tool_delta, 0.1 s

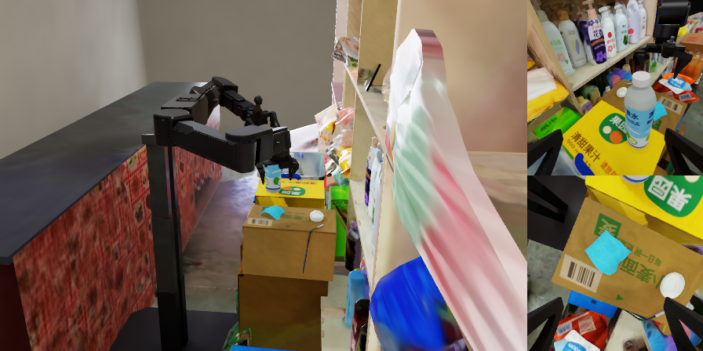R 47 614 1648, 0 97 23, 96 -6 26, 99. L 18 506 1951, 53 28 -80, -84 9 -53, 99. Camera 964, 0 34 94, 100 0 0

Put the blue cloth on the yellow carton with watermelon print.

R506497521505498483500 L479504503495499498499
